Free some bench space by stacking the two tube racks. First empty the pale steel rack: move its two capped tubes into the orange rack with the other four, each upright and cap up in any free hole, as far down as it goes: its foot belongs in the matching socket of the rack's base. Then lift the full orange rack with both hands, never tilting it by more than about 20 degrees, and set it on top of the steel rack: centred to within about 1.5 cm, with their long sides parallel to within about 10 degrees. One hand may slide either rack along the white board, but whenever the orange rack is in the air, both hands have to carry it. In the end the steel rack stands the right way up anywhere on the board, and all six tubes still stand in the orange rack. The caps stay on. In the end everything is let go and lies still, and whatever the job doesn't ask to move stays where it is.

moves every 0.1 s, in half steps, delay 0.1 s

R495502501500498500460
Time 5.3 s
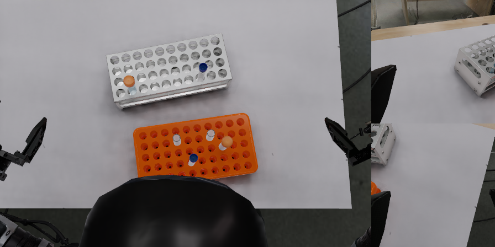C580 R568651278468560573593504537082e559637211 L432651279537526589593494463082e454645213

R491504504500498500460
R473510510502492501469
R459516516503486502488e498500492
R440520524506480501500e494502494
R425524526505476503500
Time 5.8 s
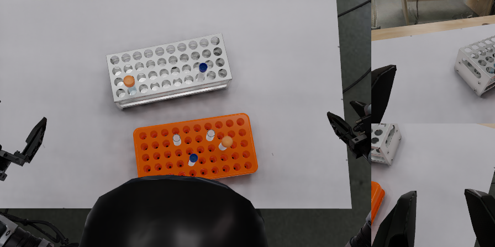C580 R564653280464560571591504542039e557638211 L432651279537526589593494463082e454645213

R428524526507478504500
R428524526506478501500
R427526527506478501500
R421526529506474501500
R445518519506482501500
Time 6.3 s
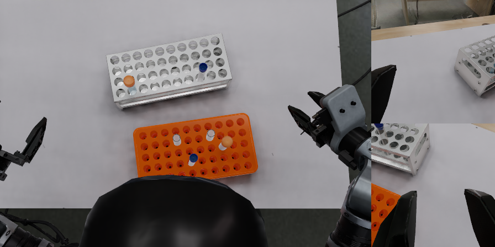C580 R548659285451556567583506556039e554639213 L432651279537526589593494463082e454645213

R445520519506482501500
R436522523506480501500
R421526529506476501500
R443518518504482500500
R443520518506482501500
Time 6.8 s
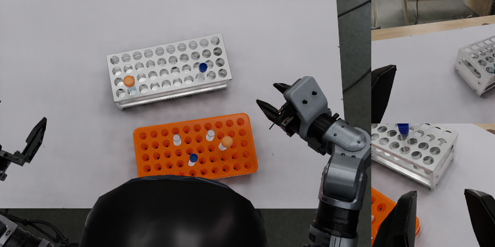C580 R535664289441553561574505567039e551641217 L432651279537526589593494463082e454645213

R437520522506480501500
R428522526507478504500
R443516518505482503500
R453514514503486502500
R457510515504486500500
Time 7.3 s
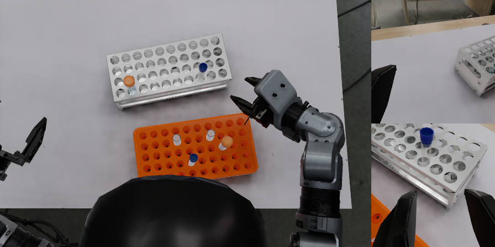C580 R524669293433551554565504576039e548641222 L432651279537526589593494463082e454645213

R460508514504488500500
R465506512506488501500
R469502510505490503500
R474500508503492502500
R476498509503494502500
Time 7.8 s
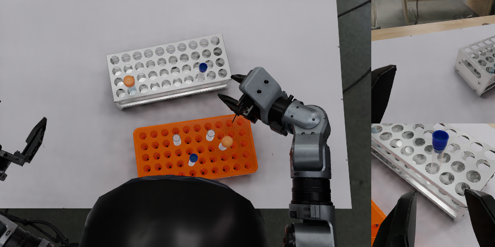C580 R519672294430551550560503580039e547641225 L432651279537526589593494463082e454645213

R476498509504494500500
R476498509504494500500
R479496509504494500500
R481496510503494502500
R484494507503496502500
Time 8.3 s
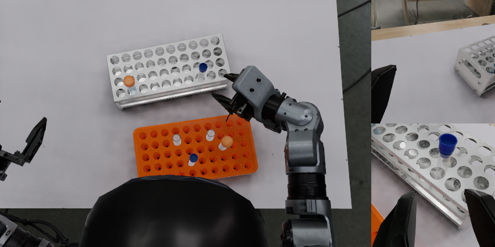C580 R516674295429550549557502582039e546641227 L432651279537526589593494463082e454645213

R487492506
R488490505
R490490506
R490490506
R490490506
R490490506
R490490506
R490490506
R490490506
R493492505
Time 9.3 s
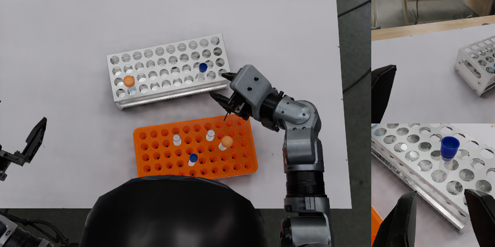C580 R515674296428550548557503582039e546641227 L432651279537526589593494463082e454645213

R495494501
R497496501
hold
hold
hold
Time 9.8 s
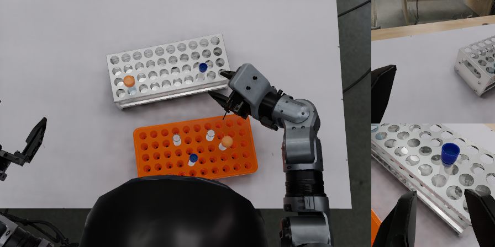C580 R514673296428549548556502583039e546641228 L432651279537526589593494463082e454645213

L502500504e500500500
L510504510499504502500e497500501
L522508522498508503500e494498499
L537514533494512506500e489498499
L553520537493514508500e489496496
L566528538492516507500e489496496
L577532535492518507500e487496495
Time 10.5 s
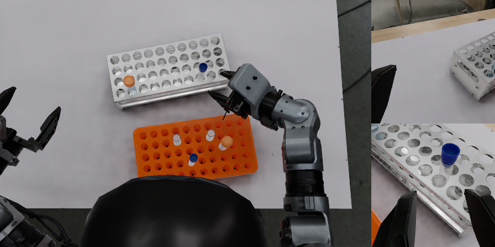C580 R514673296427549548556502583039e546641228 L439654286542530586590497457082e452645213

L586536531489520507500e486494497
L593540523489522507500e486494497
L594544512489520507500e487494495
L591546502489518507500e490494494
L584542495490518506500e490496494
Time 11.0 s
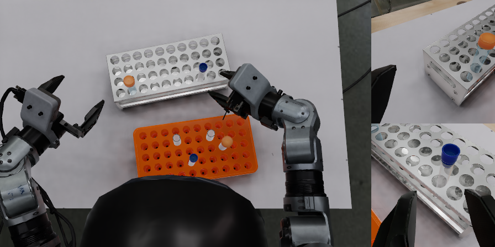C580 R514673296427549548556502583039e546641228 L457662291551540576584498445082e449644212

L572534491491516504500e490496497
L555528488492512502500e493496496
L536522489495506501500e498498496
L518512492e500498496
L505504496
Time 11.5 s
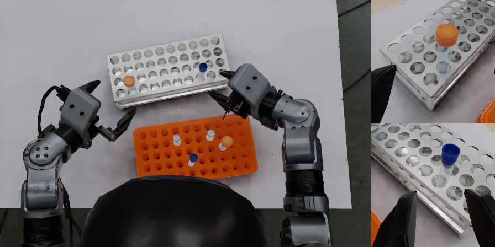C580 R514673296427549548556502583039e546641228 L469669289556545569578498438082e448643211

hold
hold
hold
R489508515497500505500 L507510511495500504460
R479514525495500509500 L514520524493500508460
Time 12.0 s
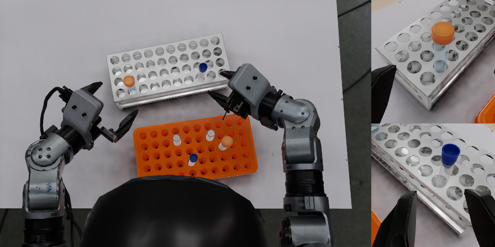C580 R514673296427549548556502583039e546641228 L470669289556546569578498438075e448643211

R483516522495500509500 L513522521493500508469
R487518515494500506500 L510526515493500508489
R487516515 L510522515497500505500
R484514516 L512520519
R490510510 L511516513498500503500
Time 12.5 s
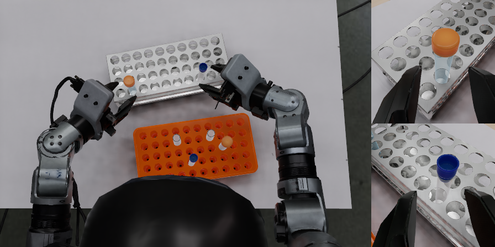C580 R510676301425547546555507583039e544640234 L473672293555550567578498437038e449644216

R491508508 L509512512
R489508507 L509510512
R486508508 L509512512
R488508509 L509510512
R488508509 L509508512
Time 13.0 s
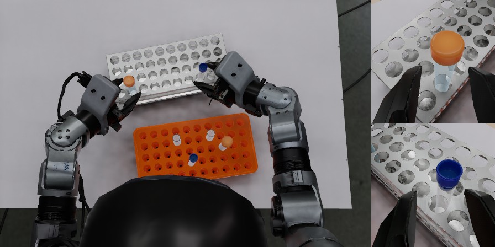C580 R507677302425546546556508583039e542639237 L475675296555551567578498437038e450645219

R493506505500500500462 L507504508500500500461
R496504502500500500462 L503502506500500500461
R499500502500500500476 L502500504502500501476
R501500503501500498489 L502500504502500501485
R501500503501500498489 L502500504502500501485
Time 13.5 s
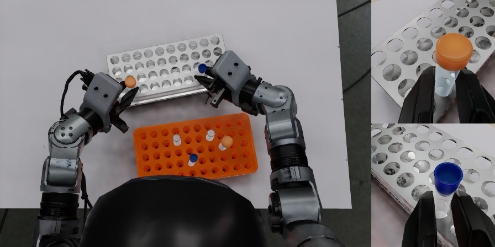C580 R506678303424546546556508583013e541639238 L475676297555551567578498438015e450645220

R501500503501500498489 L502500504500500500485
hold
hold
hold
hold
hold
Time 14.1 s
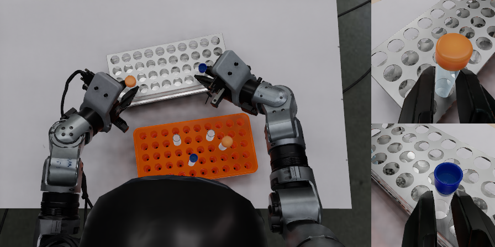C580 R506678303425547547556508583013e541639238 L475676297554551567578498438015e451645220

hold
hold
hold
R500488500 L500488500
R502474501 L500478500
R503448502 L501452503
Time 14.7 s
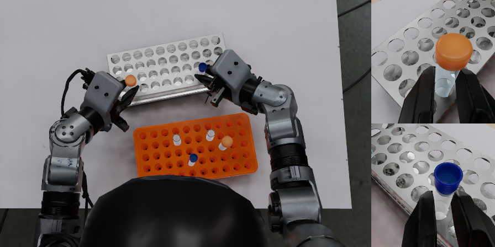C580 R506677304425547547556507582013e542639238 L476675297554551567579498438015e451645221

R503430502 L499434502
R504416500 L499420502
R507412500 L502414501
R523432476498504499490 L508424482501504498490
R537452452499506497490 L514436464500506500490
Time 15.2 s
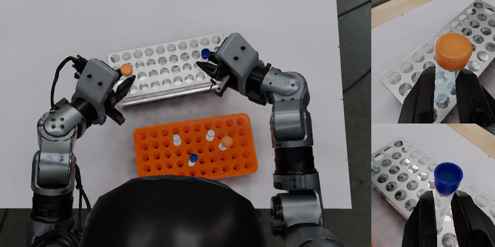C580 R507661304425546547556507582013e542639236 L476661298553551568579500438015e449644222

R531470458501506498490 L513460466
R533482454504506498490 L517482454501508498490
R540496447502508497490 L521500438499510497490
R550504432503510495490 L531502426502514497490
R534496457504506498490 L528494451504512498490
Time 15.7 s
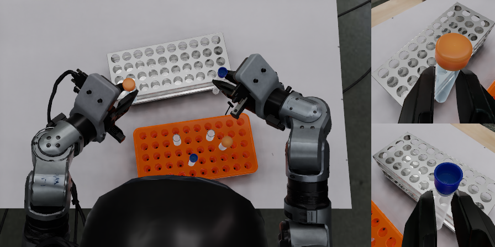C580 R515658293428547551560507579013e545642225 L478655288556551565576499435015e447644217

R532496456504506498490 L528494451505512499490
R538498450505506496490 L526496446504512498490
R544504440503508495490 L526500439504512498490
R531496458505506496490 L520496456504510498490
R522502466 L518502469505508499490
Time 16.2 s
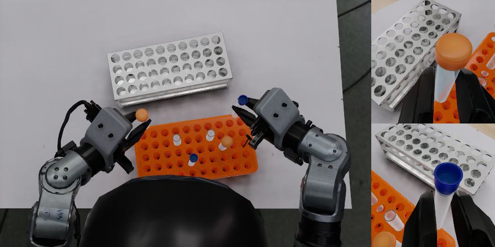C580 R523659282433549556565503576013e547642212 L484655276563549560570499428015e448641206

R519510471503504499490 L513512473503506499490
R519516471 L512518475
R516514477 L510516478500504500490
R514514480 L508514482
R510510487 L505508487
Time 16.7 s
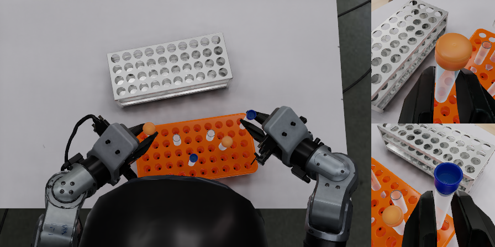C580 R526660277434548558566501575013e547640205 L487657271566547559567500426015e448639200

R505512491 L502512492
R504516493 L501514494
R504520493 L500518493
R502522492 L500518493
R501518491 L501516494
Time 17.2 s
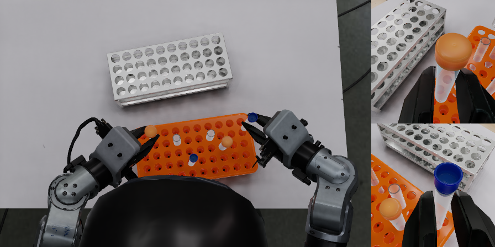C580 R527663277434548558566500575013e547640204 L487659271566547559566500425015e448639199

R501512491 L501510494
R501506491 L501506494
R501506491 L500504493
R501504491 L500504493
R501504491 L500504493
R501504491 L500504493
R500504493 L500504493
R500504493 L500506493
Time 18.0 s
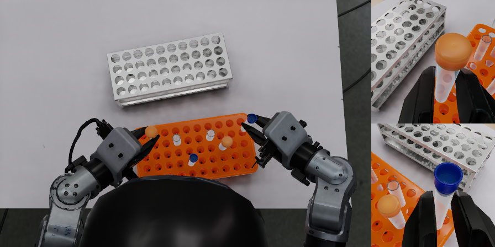C580 R527664276434548558566501575013e546640204 L487660271566547559566500425015e448639199

R500502496 L501504494
R500502496 L500504496
R500502496 L500502496
R500502496 L500502496
R500502496 L500502496
R502502497 L500502496
L500502496
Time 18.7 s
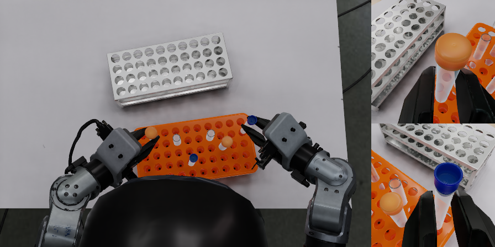C580 R527664276434548558566501575013e546640204 L487661270566547559566500425015e448638198

hold
hold
hold
R503508499501502498490 L499508497499500497490
R503514499 L499518495499500495490
R501520498 L497526494
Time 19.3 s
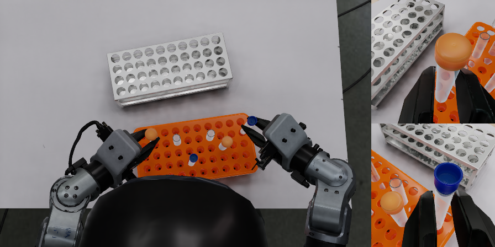C580 R527665275434548558567501574013e546640203 L487662270566547558566499425015e448638198

R500522500 L497524498
R498524499 L500522500
R498524499 L500522500
R497528501 L503528499
R497534501 L501534498
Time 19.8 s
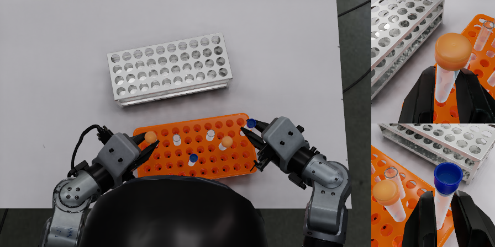C580 R527670275435548558567501574013e546640203 L487667269567547558567498425015e449638197

R497526501 L502524501
R497524501 L501522503
R497522501 L501522503
R497522501 L500524500
R497518501 L500520500
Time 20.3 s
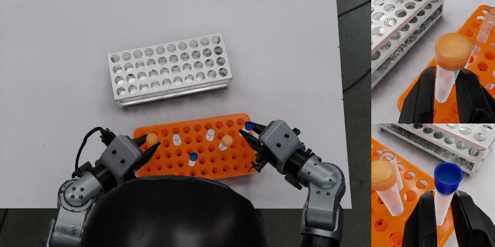C580 R528675275435548558567501574013e546640204 L487672269567547558567497425015e450638197

R497516501 L502516501
R497516501 L501516503
R496516502 L501518503
R496518502 L502518501
R497512501 L502512501
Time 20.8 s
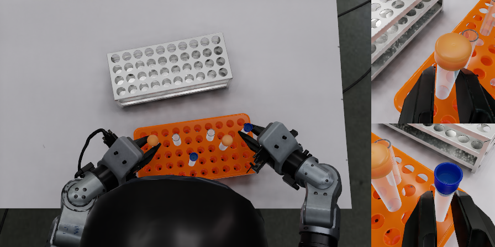C580 R527679275435548559567501574013e546640205 L487676269567547558567497425015e450639198

R497506501 L502506501
hold
hold
hold
hold
hold
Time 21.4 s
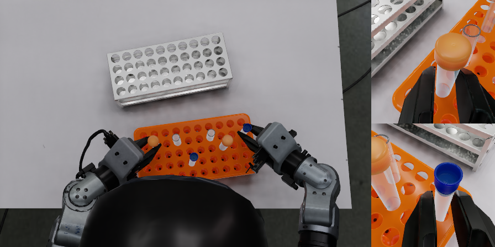C580 R527680275435548558567501574013e546641205 L487677269567547558567498425015e451639198

hold
hold
R500500500500500500526 L500500500500500500523
R500500500500500500526 L500500500500500500523
R500500500500500500520 L500500500500500500518
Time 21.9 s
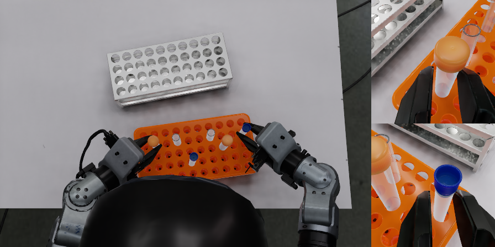C580 R527680275435549558567501574025e546641205 L487677269567547558567497425026e451639198

hold
hold
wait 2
R508492493 L491490492
R516484484 L481482485
R529470473503500499500 L468470475
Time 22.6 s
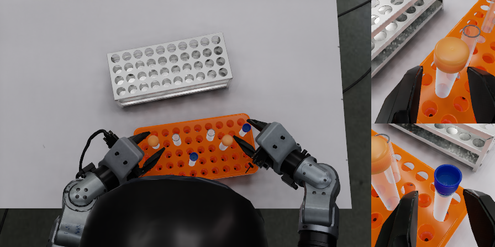C580 R528679275435549558567500574036e546640205 L486677268566547558567498425036e450639198

R538462466504500498500 L462464469498498496500
R532468468516496488500 L469470470490492485500
R524478474525492480500 L478478474484486475500
R512488479533490475500 L487490479479482467500
R511496481532490472500 L491496479476480466500
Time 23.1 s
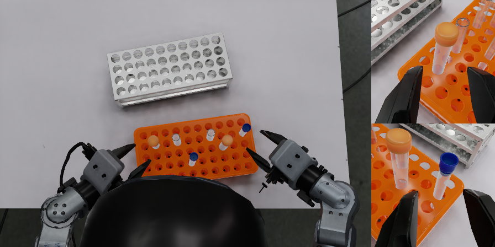C580 R533674268436548560564489576036e548638198 L480672262568545558569488429036e449634192

R509502480532490472500 L492502482475480467500
R506502481532488472500 L493506480473480466500
R506504481531488470493 L495504481473480466492
R506504481531488470493 L495504481473480466492
R507506479531490470495 L494504478473480466495
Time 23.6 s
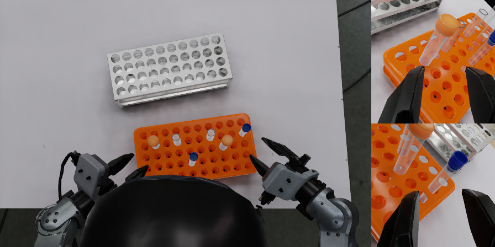C580 R534674265440545567552458574033e548636195 L480672259570538561572460443031e451633189

R507506476530490471500 L494506478473480466500
R507506476530490471500 L493506480473480466500
R506506478530488471500 L495506481473480466500
R507506476530488471500 L495504481473480466500
R505508475528490472500 L496504479473480466500
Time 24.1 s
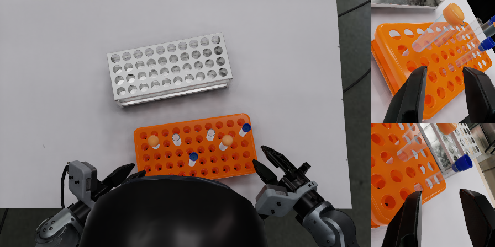C580 R534674262443539572533431564030e548635193 L479673256569533564566435462029e454632187

R505508475528490472500 L494504478473480466500
R508508474528490472500 L494504478473480466500
R508506474530488471500 L494504478473480466500
R508508474529490470500 L494504478473478466500
R508508474529490470500 L494504478473478466500
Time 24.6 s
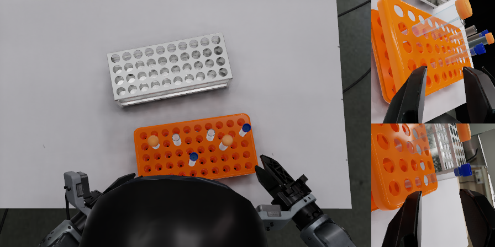C580 R535675259444533576513413547030e548634192 L478674252568529568552416484029e456632186

R508508477530490469500 L493504480473478466500
R506506478529490470500 L493506480475480467500
R506506478528490472500 L494506478475480467500
R504506484518494480500e521482487 L494504483482486476500
R505506487512496486500e527482490 L494504483482486476500
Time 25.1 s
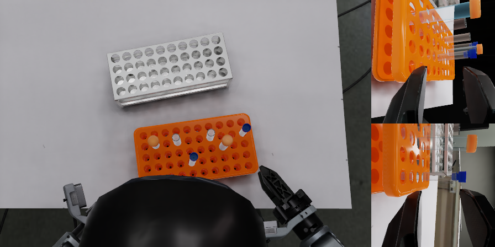C580 R535675255444527578491404526030e549632190 L478675249565525572532405504029e458631185

R506504490509500492500 L495504481480486475500
R504502493506502497500 L494504483481486480500
R507504492 L495502485487490486500
R505506491e519486495 L494502490490492490500
R507504492e519486495 L496502491493494492500
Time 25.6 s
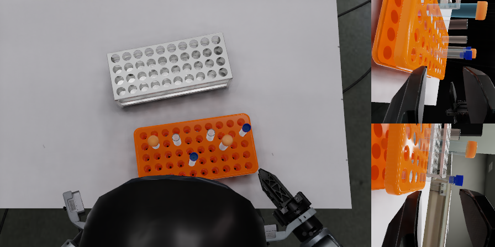C580 R535675254443524578486403520030e552631189 L478675247563524574519403516029e458631185

R506502494 L497500494496496495500
R504504493497506501500 L497500494
R507504492 L496498495
R507502495 L496498495
R507502495 L496498495
